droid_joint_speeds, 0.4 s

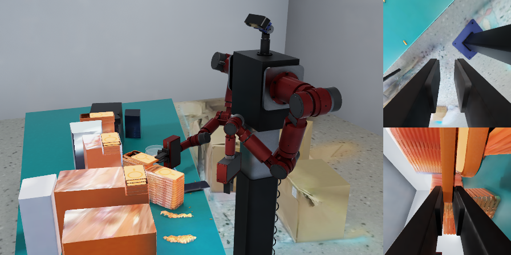R joints 107 -106 53 56 24 12 -115, 496 -73 139, 82 58 0, 0 0 -100, 11. L joints -87 -109 143 -119 19 130 9, 277 243 102, 1 0 -100, -76 -65 0, 17. Camera 937 1620 935, -32 -88 -34, -94 34 0

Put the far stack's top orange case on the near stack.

[-0.04, -0.06, 0.04, 0.32, -0.08, -0.34, -0.03, 1.00, 0.00, 0.00, 0.00, 0.00, 0.00, 0.00, 0.00, 0.79]
